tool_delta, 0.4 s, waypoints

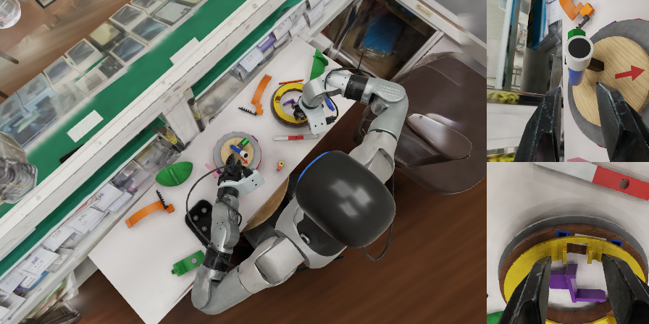R 188 875 369, 0 100 2, -94 1 -33, 37. L -25 808 206, 12 42 90, 46 77 -43, 24. Camera 919, 0 97 24, 100 0 0

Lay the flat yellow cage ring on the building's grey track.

R502500502500501501463 L500500500500500500499
